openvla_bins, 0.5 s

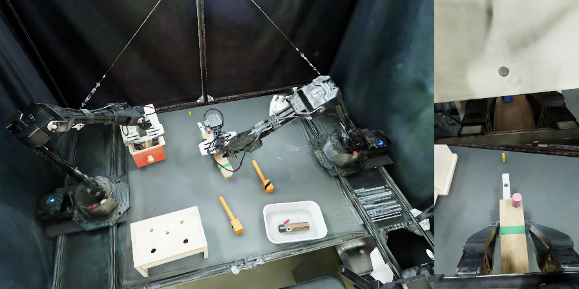R -25 -15 1090, -32 -15 94, 91 -32 26, 42. L -278 16 1081, -4 46 89, 94 -28 19, 33. Camera 905, -1 -61 -79

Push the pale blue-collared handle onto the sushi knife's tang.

128 128 128 128 128 128 107 127 130 130 128 128 128 139
